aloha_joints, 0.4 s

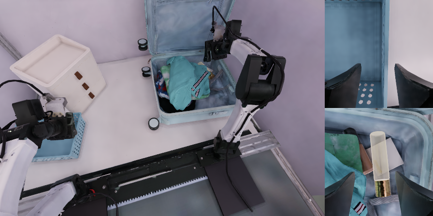R joints -20 105 85 -24 -16 -15, 471 -438 164, 75 2 -66, 3 -100 1, 57. L joints 6 58 43 -41 6 15, 238 318 122, 57 -6 -82, -18 -98 -5, 45. Camera -116 3 720, 51 -15 -85, -27 -96 0
[0.098, 1.009, 0.743, -0.713, 0.110, 0.260, 0.53, -0.355, 1.832, 1.489, -0.420, -0.274, -0.267, 0.67]

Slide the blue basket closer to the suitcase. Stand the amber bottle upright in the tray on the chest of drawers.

[0.053, 1.025, 0.588, -0.529, 0.085, 0.224, 0.53, -0.372, 2.102, 1.677, -0.407, -0.395, -0.291, 0.68]
